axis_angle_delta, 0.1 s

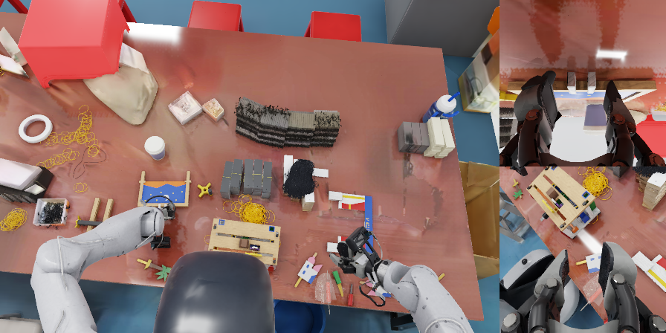R 356 -297 251, 44 72 -54, 70 -65 -30, 35. L 522 296 23, 49 4 -87, -9 100 0, 50. Camera 58 -50 1396, 44 2 -90, 8 -100 1

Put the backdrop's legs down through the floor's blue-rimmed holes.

right position: 0.0 0.0 0.0; gripper: 3.5
left position: 0.1 0.1 -0.7; rotation: 0.20 0.92 0.34 0.3
